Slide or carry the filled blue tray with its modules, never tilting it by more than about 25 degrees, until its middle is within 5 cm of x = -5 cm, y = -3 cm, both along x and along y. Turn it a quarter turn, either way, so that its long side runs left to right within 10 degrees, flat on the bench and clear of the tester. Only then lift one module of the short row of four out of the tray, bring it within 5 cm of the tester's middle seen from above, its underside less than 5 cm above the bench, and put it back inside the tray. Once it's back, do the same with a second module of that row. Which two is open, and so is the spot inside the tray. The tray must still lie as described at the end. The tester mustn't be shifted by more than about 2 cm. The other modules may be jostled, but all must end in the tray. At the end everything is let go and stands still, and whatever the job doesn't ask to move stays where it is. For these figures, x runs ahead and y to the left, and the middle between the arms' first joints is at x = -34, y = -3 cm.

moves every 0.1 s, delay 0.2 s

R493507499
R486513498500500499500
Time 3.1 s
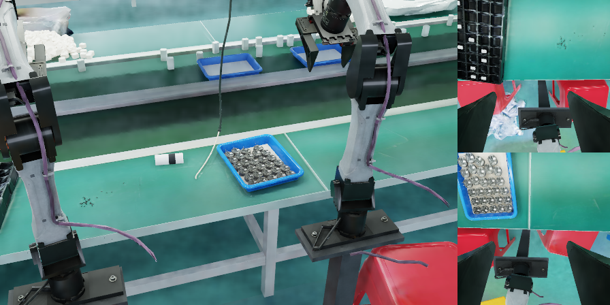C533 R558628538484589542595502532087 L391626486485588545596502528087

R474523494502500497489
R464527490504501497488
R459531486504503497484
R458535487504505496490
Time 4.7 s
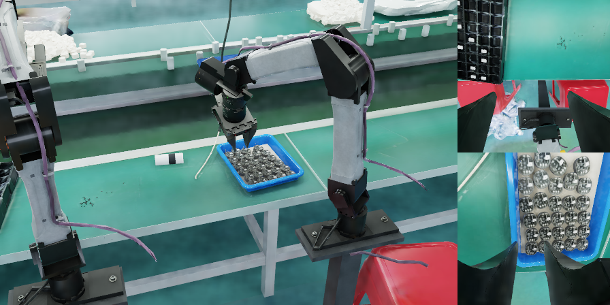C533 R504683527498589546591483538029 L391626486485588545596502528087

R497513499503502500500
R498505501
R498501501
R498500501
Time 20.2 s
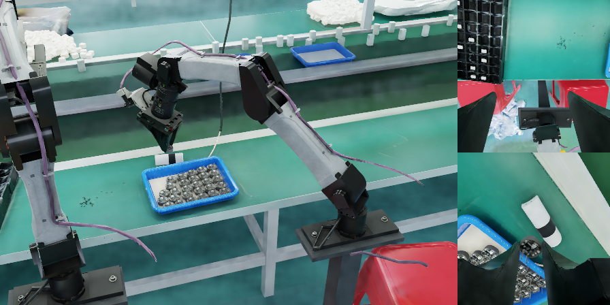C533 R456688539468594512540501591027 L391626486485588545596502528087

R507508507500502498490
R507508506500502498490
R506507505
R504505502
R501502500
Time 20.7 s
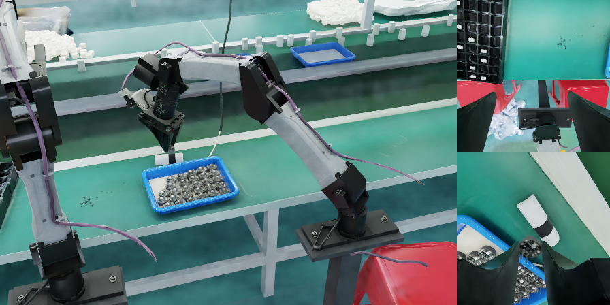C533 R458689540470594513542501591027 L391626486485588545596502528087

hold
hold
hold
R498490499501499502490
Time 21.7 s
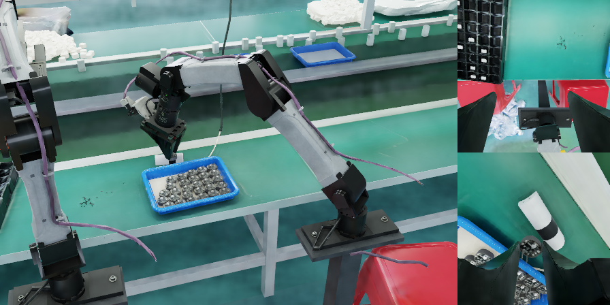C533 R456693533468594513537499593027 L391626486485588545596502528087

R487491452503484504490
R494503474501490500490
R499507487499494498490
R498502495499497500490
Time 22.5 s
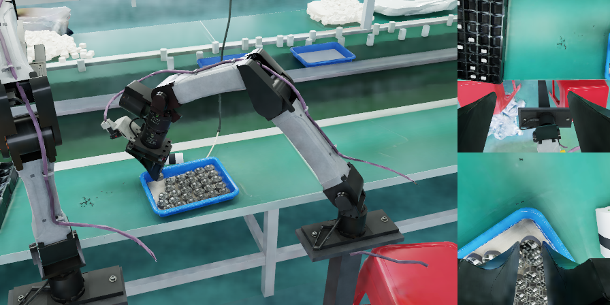C533 R452695516464593510520497598027 L391626486485588545596502528087

R499506497499497499490
R498502497
R497499497
R497499497
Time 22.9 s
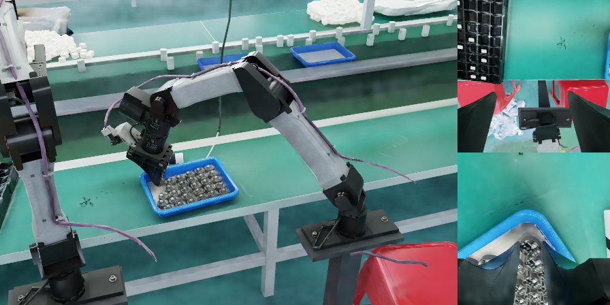C533 R452699516466594509520498598027 L391626486485588545596502528087

R497499497
R497499496
R497499496
R497499497
R498499498
R498499499
R498499499
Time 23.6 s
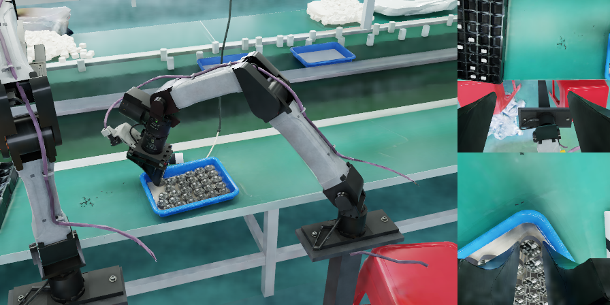C533 R452699516466594509518497598027 L391626486485588545596502528087

R498499499
R498498499
R498498499
R498498500
R498498500
R499498500
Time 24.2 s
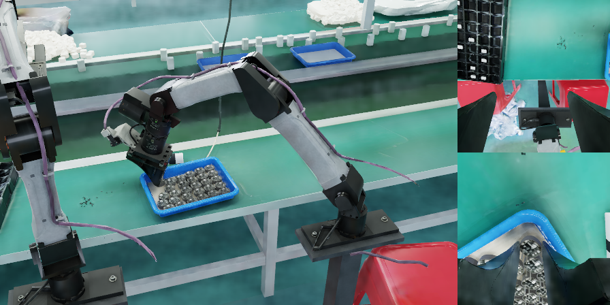C533 R452699515466594508517498598027 L391626486485588545596502528087

hold
hold
R500499500500500500514
R500499500500501500509
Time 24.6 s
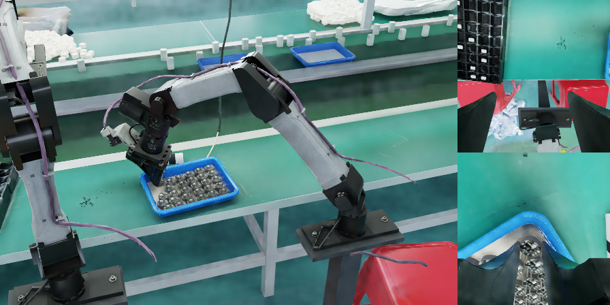C533 R452699515466594508517498599027 L391626486485588545596502528087

R500499501501501500506
hold
R500499502
R501499502
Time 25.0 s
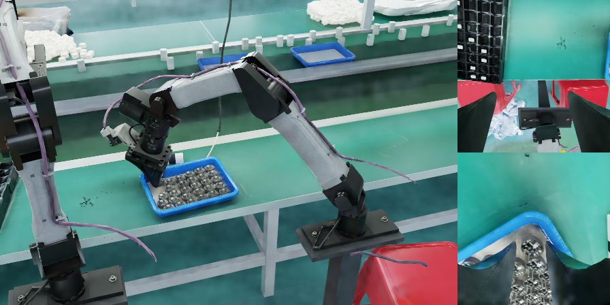C533 R452699515466594507517499599036 L391626486485588545596502528087

R500499502
R499490502502500502500
R498481502502500504500
R496464502504499508500
R493447503505497511500
R496446499506487511500
R499451494507477510500
R503466489507469506504
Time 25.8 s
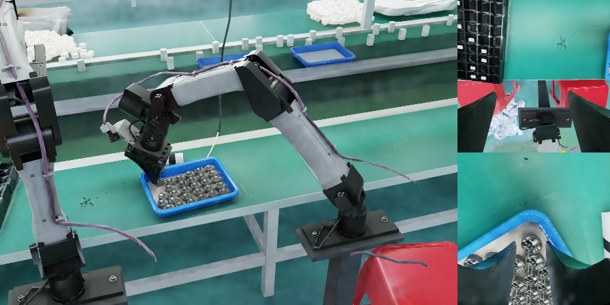C533 R451692516461592509516497599036 L391626486485588545596502528087

R508481485505464502500
R510490482505461499505
R510492481505460499500
R508490480505459501505
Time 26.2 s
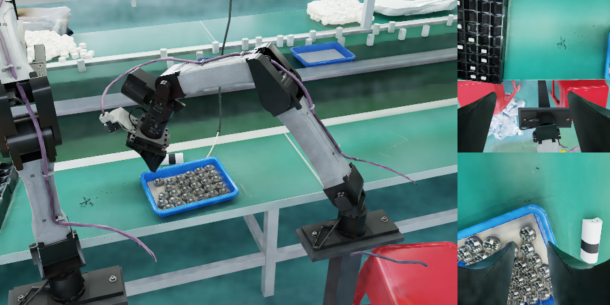C533 R451687514458591502487492599040 L391626486485588545596502528087

R508489479504459501500
R508489477504458501500
R505489477504458502500
R503492477503460502500
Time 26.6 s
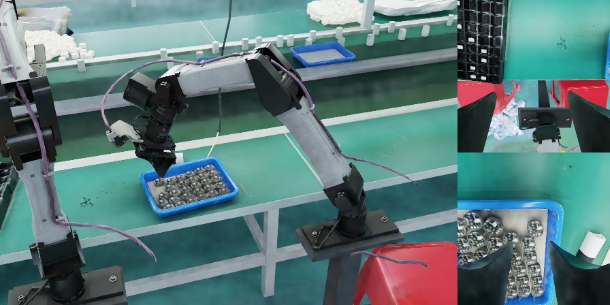C533 R455688511464593490453491588044 L391626486485588545596502528087

R502496478502463502500
R499501481500472502505
R498506483499479501505
R498505486498487500500
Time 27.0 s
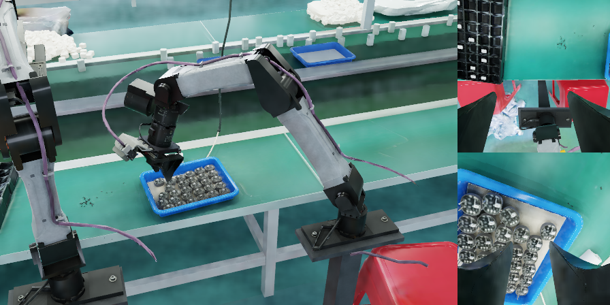C533 R457689506471594482426490567046 L391626486485588545596502528087

R499505488498491500500
R498503490497494501500
R498501491497495501500
R499501490497496500500
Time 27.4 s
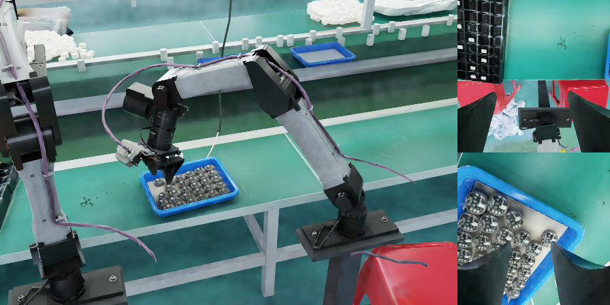C533 R457690505473594480421490561049 L391626486485588545596502528087

R499501491497497500500
R498501492498497501500
R499501495
R501501497
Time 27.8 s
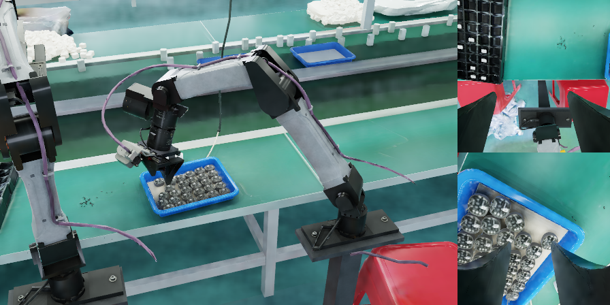C533 R456690504473594478420491559049 L391626486485588545596502528087

R502501499
R502501499
R502501500
R502501500
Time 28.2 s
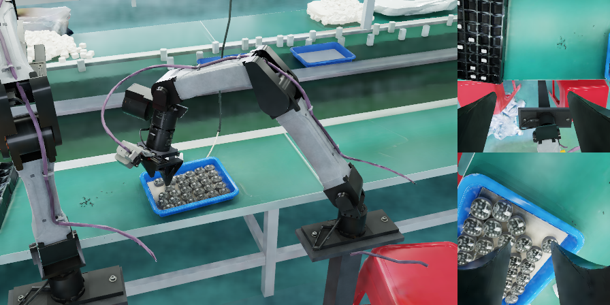C533 R456690503473593477419491558049 L391626486485588545596502528087

R502501500
R502501500
R502501500
R502501500
R502501500
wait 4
R500501498500500499488
R501503495500499499487
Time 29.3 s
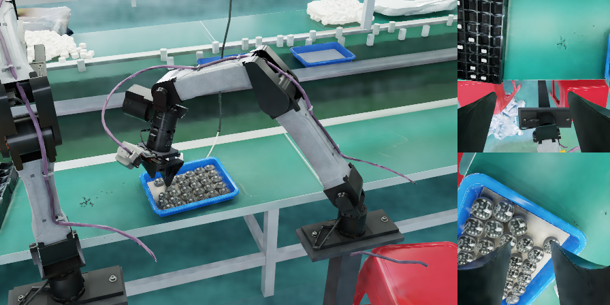C533 R457691503473593477419491558049 L391626486485588545596502528087

R500503495500499499492
R501505493
R500505494500499499500
R500504494
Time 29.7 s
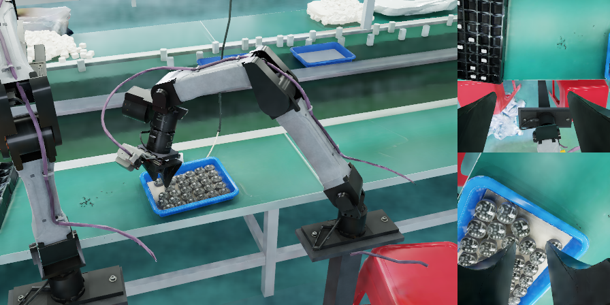C533 R457691501475594476418492557037 L391626486485588545596502528087

R499504496500499499500
R499507497
R499507499
R500510499500500498500
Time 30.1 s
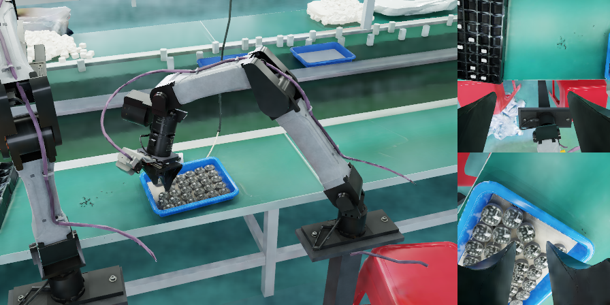C533 R457692500476594475417494556037 L391626486485588545596502528087

R499511500
R499511500
R499513500499500498500
R500514500499500497500
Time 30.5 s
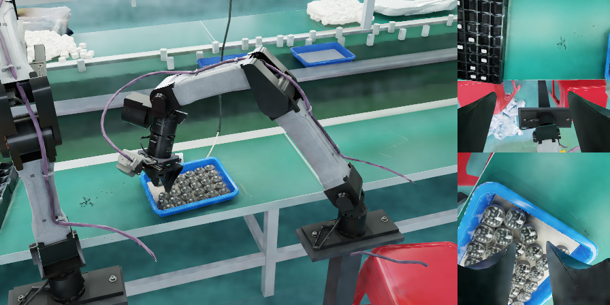C533 R458694499477594475417495556037 L391626486485588545596502528087

R499513500
R499511500
R498510500500500498500
R499509500
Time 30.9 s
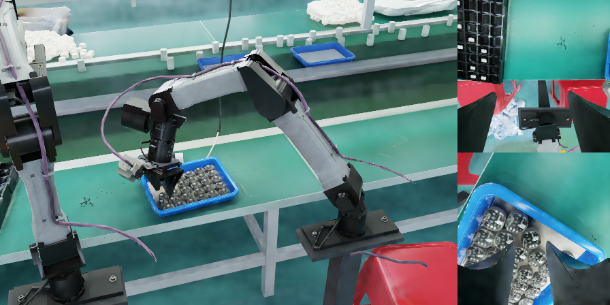C533 R459697499480594474417497556037 L391626486485588545596502528087

R498509500
R497505501
R497505501
R497505501
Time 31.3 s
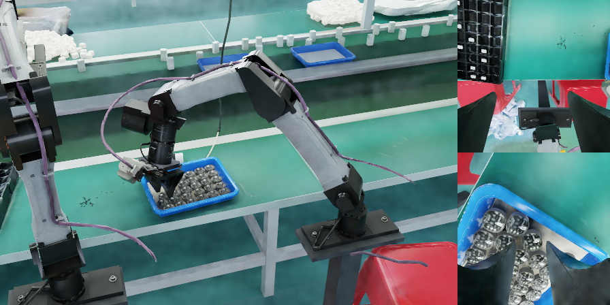C533 R459698499480595474417498556037 L391626486485588545596502528087

R497505501
R497505501
R500500500
R500500500
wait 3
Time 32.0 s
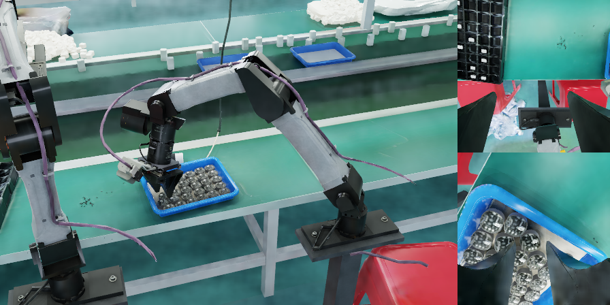C533 R458698499480595474417498556037 L391626486485588545596502528087

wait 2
R499494500500500502500
R498489500500500503500
R497485500501500504513
R497480500501500505513
R497481500501500505508
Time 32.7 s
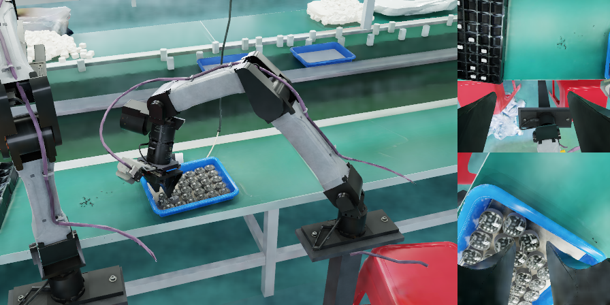C533 R458698499480595475417498556041 L391626486485588545596502528087

R498482500501500505500
R498482500501500504500
R499483500501500504500
R498482500501500504500
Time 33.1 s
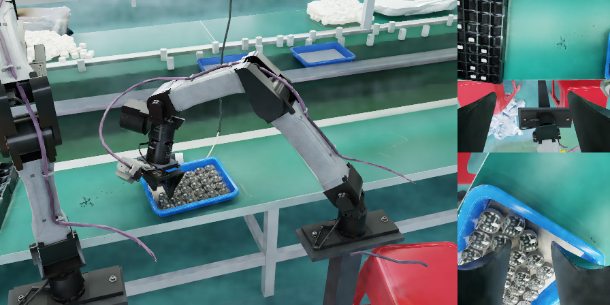C533 R458697499480595475417497556049 L391626486485588545596502528087

R499482500501500504500
R499483500501500504500
R499485501501500504500
R501491501
R502499500
R502503500
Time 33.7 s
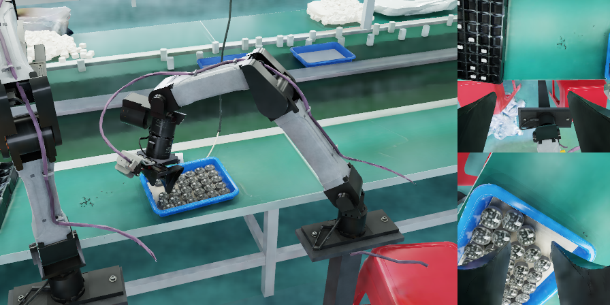C533 R457692499476594476417493556049 L391626486485588545596502528087

R501503500
hold
hold
hold
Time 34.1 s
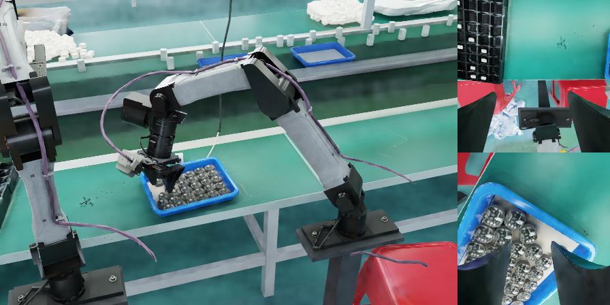C533 R458693499477594476417494556049 L391626486485588545596502528087

hold
R499504501499500499484
R499507501499501499484
R499507501499501499490
R500510501499500498500
R500513500498500497500
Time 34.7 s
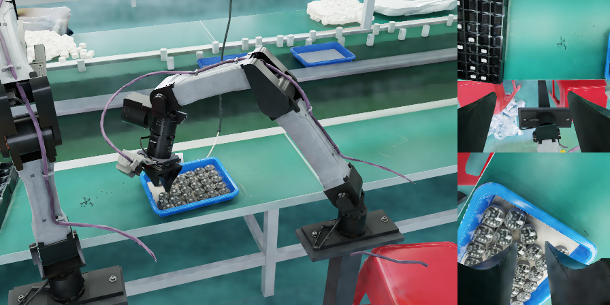C533 R458693499477594476417494556033 L391626486485588545596502528087

R500513500498500497500
R501516500498500496500
R501519500498500495500
R501519500498500495500
R501520501498501495500
R500519501498501496500
R500516501499500496500
